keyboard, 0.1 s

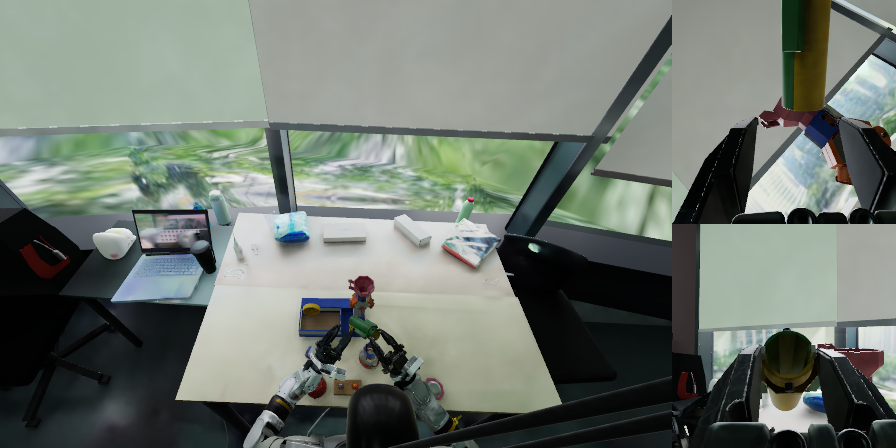R 107 756 335, -58 -50 64, 74 -1 67, 29. L 28 812 376, 61 -55 58, 66 75 2, 45. Camera 1016, 0 71 70, 100 0 0

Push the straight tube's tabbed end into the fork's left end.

R> x29 L> x1
